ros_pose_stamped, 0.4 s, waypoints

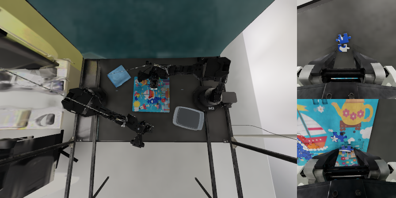R 135 -40 23, -1 -2 -100, 100 -3 -1, 41. L -207 47 27, 2 1 -100, 26 96 1, 44. Camera -156 -10 807, 20 2 -98, 0 -100 -2
right_pose: {position: {x: 0.1348, y: -0.0401, z: 0.0228}, orientation: {x: 0.717, y: 0.697, z: -0.010, w: 0.001}}
right_gripper: {position: 0.0408}
left_pose: {position: {x: -0.2075, y: 0.0474, z: 0.0269}, orientation: {x: 0.133, y: 0.991, z: 0.004, w: 0.008}}
left_gripper: {position: 0.0437}

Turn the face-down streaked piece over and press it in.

right_pose: {position: {x: 0.1348, y: -0.0392, z: 0.0249}, orientation: {x: 0.715, y: 0.699, z: -0.007, w: 0.000}}
right_gripper: {position: 0.0328}
left_pose: {position: {x: -0.2089, y: 0.0465, z: 0.0267}, orientation: {x: 0.126, y: 0.992, z: 0.003, w: 0.004}}
left_gripper: {position: 0.0444}
